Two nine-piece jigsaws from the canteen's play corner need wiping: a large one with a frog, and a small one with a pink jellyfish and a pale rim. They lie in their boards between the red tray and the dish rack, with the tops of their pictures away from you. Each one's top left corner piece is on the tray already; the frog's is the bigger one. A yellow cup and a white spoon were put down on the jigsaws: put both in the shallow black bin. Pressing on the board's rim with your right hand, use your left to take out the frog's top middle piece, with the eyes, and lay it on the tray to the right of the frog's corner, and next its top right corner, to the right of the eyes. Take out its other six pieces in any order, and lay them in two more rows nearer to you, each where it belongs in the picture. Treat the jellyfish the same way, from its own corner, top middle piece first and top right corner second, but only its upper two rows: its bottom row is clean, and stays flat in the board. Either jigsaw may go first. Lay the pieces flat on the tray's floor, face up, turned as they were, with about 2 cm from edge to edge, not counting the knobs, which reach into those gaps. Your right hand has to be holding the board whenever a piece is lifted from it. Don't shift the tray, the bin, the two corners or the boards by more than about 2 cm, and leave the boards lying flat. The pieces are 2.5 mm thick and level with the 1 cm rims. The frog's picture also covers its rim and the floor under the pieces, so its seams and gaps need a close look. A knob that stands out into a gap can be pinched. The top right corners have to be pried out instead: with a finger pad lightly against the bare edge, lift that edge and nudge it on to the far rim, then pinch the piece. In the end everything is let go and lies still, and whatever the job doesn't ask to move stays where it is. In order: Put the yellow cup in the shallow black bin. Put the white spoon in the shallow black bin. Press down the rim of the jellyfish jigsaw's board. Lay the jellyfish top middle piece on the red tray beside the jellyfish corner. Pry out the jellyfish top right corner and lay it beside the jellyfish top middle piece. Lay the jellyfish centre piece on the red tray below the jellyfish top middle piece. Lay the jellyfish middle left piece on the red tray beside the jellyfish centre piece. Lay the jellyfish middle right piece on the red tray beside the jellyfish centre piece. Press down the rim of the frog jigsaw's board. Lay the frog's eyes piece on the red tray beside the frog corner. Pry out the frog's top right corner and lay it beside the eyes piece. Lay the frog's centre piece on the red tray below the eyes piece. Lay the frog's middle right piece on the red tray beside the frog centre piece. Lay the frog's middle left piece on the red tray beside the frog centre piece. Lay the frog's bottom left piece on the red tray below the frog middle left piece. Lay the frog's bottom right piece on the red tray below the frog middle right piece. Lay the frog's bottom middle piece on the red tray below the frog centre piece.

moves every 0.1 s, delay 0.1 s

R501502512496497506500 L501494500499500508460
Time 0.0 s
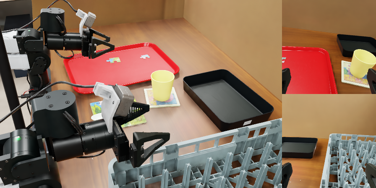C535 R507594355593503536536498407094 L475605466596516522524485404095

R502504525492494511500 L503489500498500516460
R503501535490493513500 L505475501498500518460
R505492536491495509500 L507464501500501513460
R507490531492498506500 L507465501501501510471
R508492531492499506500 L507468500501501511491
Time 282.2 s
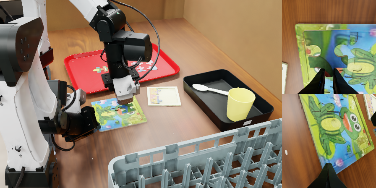C535 R467642405549562561582444492000 L486634420513599497405511470012

R498506496498499501500 L502488499498501495500
R498506496498499501500 L502488499498500495500
R498506496497499501500 L501491500499500497500
R498506495497498501500 L499496500
R498506496498499501500
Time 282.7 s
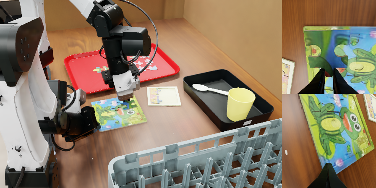C535 R467642405549562561582444492000 L487631420517598495406515471012

R498506496498499501500
R498506496497499501500
R498506495497499501500
R498505496498498501500
R498505496498499501500 L495497514501500500500
R498506496498499501500 L492494527503500499500
R498506496498499501500 L490493537504501499500
R498506496497499501500 L491495543504501499500
R498507495497499501500 L490498545504501499500
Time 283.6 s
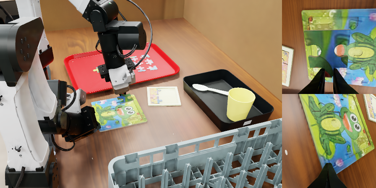C535 R467642405549562561582444492000 L483628429518598498406516470012

R498505496498499501500 L490499545505502499500
R498506496498499501500 L489500544505503499500
R498506496498498501500 L489501544505503500500
R498506496497499501500 L488501544504503500500
R498507495497499501500 L488501544504504500500
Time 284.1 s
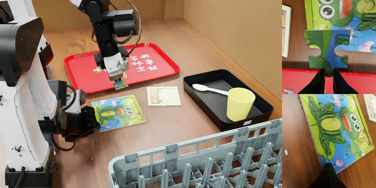C535 R467642405549562561582444492000 L479628447520598503407520470012

R498506496498499501500 L488501543504504500500
R498506496498499501500 L487502542504505501500
R498506496497499501500 L487502542504505501500
R498507495497498501500 L487502542504505501500
R498506496498499501500 L488503541503505500500
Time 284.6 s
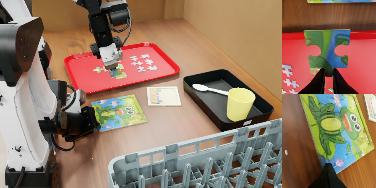C535 R467642405549562561582444492000 L474628464520598509407522471012

R498506496497499501500 L488504541503505500500
R498507495497498501500 L489504540503506500500
R498506496498499501500 L492505535503506499500
R498506496497499501500 L494506530503506499500
R498507495497499501500 L493516515498505503500
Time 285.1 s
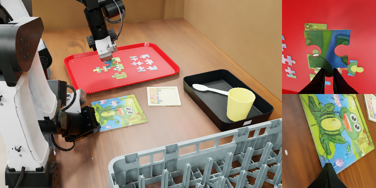C535 R467642405549562561582444492000 L468628482520597515407524473012

R498505496498498501500 L493524503494504508500
R498506496498499501500 L495523497493503508500
R498506496497499501500 L495522495493502507500
R498506495497498501500 L496520496493501506500
R498505496498499501500 L495521495492500507500
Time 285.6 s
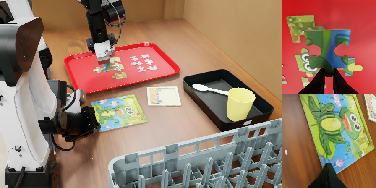C535 R467642405549562561582444492000 L465635484512599512404514476012

R498506496498499501500 L496518496493500505500
R498506496498498501500 L497515496494499504500
R498506496497498501500 L497513496494499503500
R498507495497499501500 L497514496494499504500
R498506496497499501500 L497514496494499504500
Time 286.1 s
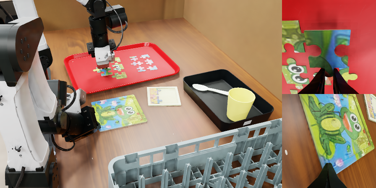C535 R467642405549562561582444492000 L464639483506600508403507476012

R498506496498499501500 L498512497495499503500
R498506496498499501500 L499510497495499502500
R498506496497499501500 L499510497495499502500
R498506495497499501500 L499509498495499501500
R498505496498499501500 L500507498496499501500
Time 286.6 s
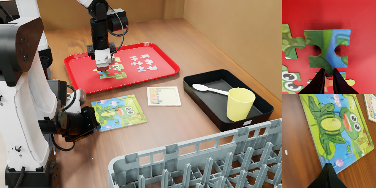C535 R467642405549562561582444492000 L463641482502600506403503476012

R498506496498498501500 L501506498496499500500
R498506496498499501500 L501506498496499500500
R498506495497498501500 L501506498496499500500
R498507495497499501500 L501506498496499500500
R498506496497499501500 L501504498
R498506496498499501500 L501502499
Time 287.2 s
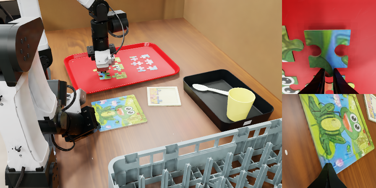C535 R467642405549562561582444492000 L462643482501600503403502475012

R498506496498498501500
R498506496497498501500
R498507495497499501500
R498506496497499501500
R498506496498499501500 L499502500500500501500
R498505496498499501500 L498504500
R498506496497498501500 L498504499499500502500
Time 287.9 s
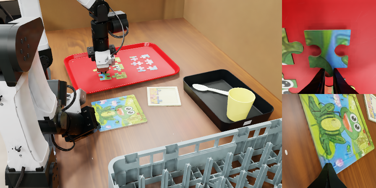C535 R467642405549562561582444492000 L463643481501600502403502475012

R498506496498498501500 L497504499
R498506496498499501500 L497503499499500503512
R498507495497499501500 L497503499499500503512
R498507495497499501500 L497503499499500502508
R498506496497499501500 L496503498
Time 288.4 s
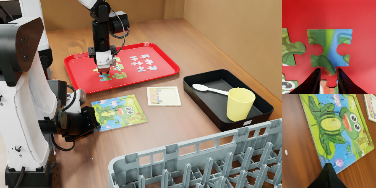C535 R467642405549562561582444492000 L463644482501600501403502475023

R498506496498499501500 L495503498
R498506496498499501500 L495503498
R498506496497499501500 L501490501503500497500
R498507495497498501500 L507477505507500491500
R498506496498499501500 L511467508509500486500
R498506496497499501500 L514461510511500484500
R498506495497499501500 L510468507509500487500
R498505496498499501500 L507474505507500490500
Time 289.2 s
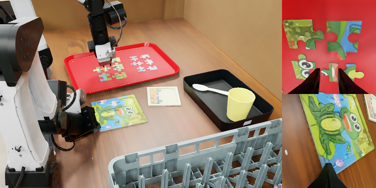C535 R467642405549562561582444492000 L467634484516598510405518476024

R498506496498498501500 L506483491504499495500
R498506496498498501500 L506490478501499498500
R498506495497499501500 L509494466499498500500
R498507495497499501500 L509494462499495500500
R498506496498499501500 L508494465499493500500
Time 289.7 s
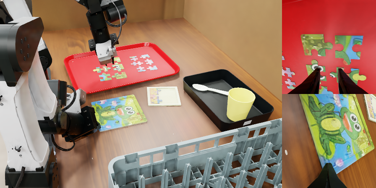C535 R467642405549562561582444492000 L470632476519598509404520479024

R498506496498498501500 L509493466500492500500
R498506496497498501500 L510493465500492500500
R498507495497498501500 L512492468500492499500
R498506496497499501500 L515491467500491499500
R498506496497499501500 L517491465499491498500
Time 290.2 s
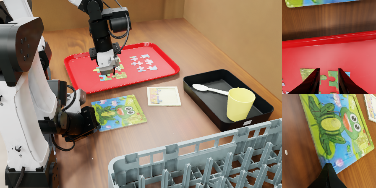C535 R467642405549562561582444492000 L472632458514599505404515477024

R498506496498499501500 L517491467499492498500
R498506496498499501500 L516491466499492498500
R498506496498499501500 L517491463499492499500
R498506495497499501500 L516491464499493498500
R498507495497498501500 L516496464498493498500
